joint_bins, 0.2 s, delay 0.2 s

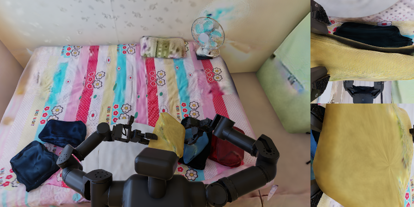R joints 80 -111 -65 -111 -48 16 45, 412 -168 147, 1 63 -78, 100 -2 0, 82. L joints -43 54 -54 -99 147 54 21, 359 18 183, -2 -89 -45, -1 -45 89, 59. Camera -110 10 1296, 57 1 -82, 2 -100 1

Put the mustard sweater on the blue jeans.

128 134 130 140 133 115 140 254 126 115 124 129 127 118 135 72
